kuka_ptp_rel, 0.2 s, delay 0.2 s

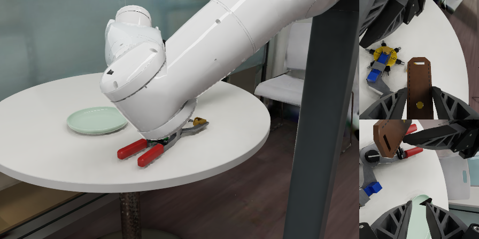R joints 6 -42 -42 -90 -10 -31 -4, 451 -54 132, 17 81 -56, 30 49 82, 22. L joints 52 -49 -39 -102 -43 58 -39, 363 -13 131, -4 -70 -71, -88 -31 35, 29. Camera -180 770 465, 53 -75 -39, -82 -58 0

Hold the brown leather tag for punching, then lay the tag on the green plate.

R: PTP_REL {A1 -0.86, A2 -0.44, A3 0.00, A4 0.63, A5 -0.49, A6 0.21, A7 -0.73}
R: GRIP(21.2)
L: PTP_REL {A1 0.86, A2 -2.21, A3 -1.41, A4 6.16, A5 -5.27, A6 -0.91, A7 4.85}
L: GRIP(0.4)
